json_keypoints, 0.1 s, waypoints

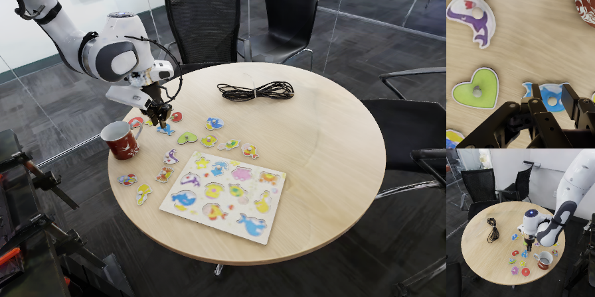R 553 164 57, -3 1 -100, -38 92 2, 30. Camera 341 -493 589, 39 56 -73, 75 -65 -9
{"arm": {"points": [556.2, 162.8, 176.6, 562.2, 140.6, 56.2, 543.2, 186.8, 57.1]}}

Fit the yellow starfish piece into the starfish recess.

{"arm": {"points": [559.7, 266.9, 159.5, 580.0, 252.6, 39.5, 539.0, 280.8, 39.5]}}
